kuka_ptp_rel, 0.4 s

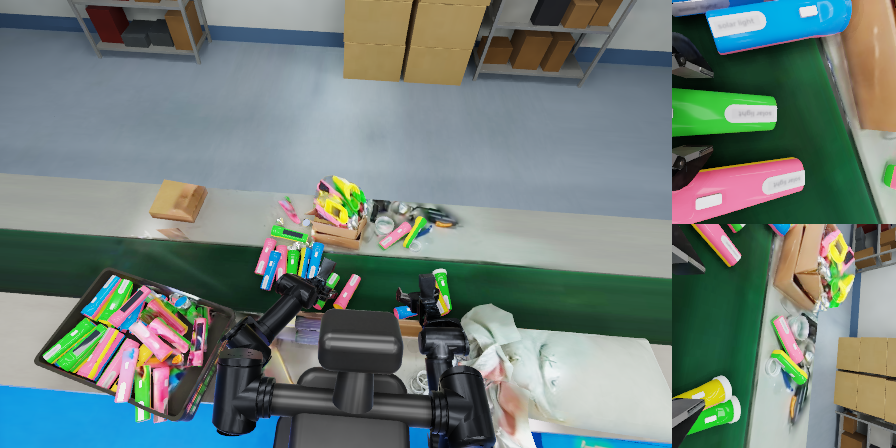R joints 12 -9 1 -123 -4 55 5, 464 -224 171, 81 12 -58, 16 -99 2, 107. L joints -27 15 -41 -68 34 51 8, 506 98 3, 45 -21 -87, -42 -91 0, 65. Camera -122 34 1388, 57 3 -82, 8 -100 2

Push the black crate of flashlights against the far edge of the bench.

L: PTP_REL {A1 -0.71, A2 4.95, A3 1.91, A4 -14.21, A5 11.53, A6 10.80, A7 9.17}
L: GRIP(58.1)
